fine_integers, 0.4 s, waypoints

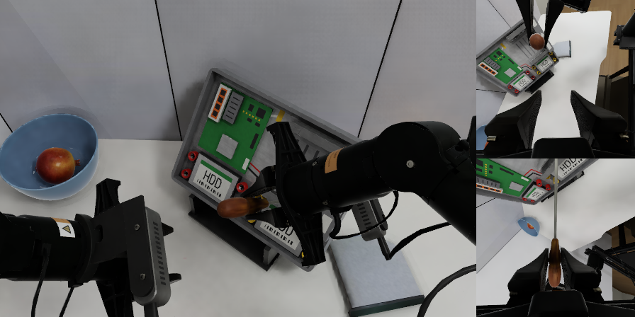R 311 22 308, 19 65 -74, -85 -27 -45, 20. L 242 127 300, 34 -55 -76, -94 -28 -22, 51. Camera 28 19 774, 61 5 -79, 6 -100 -2
31112,2176,30807,-20512,12768,2552,2029,24201,12708,29991,21385,-17270,9581,5103

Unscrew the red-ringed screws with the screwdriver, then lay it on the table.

28692,5019,25875,-20783,14125,4385,22,24209,12715,30001,21387,-17275,9590,5154
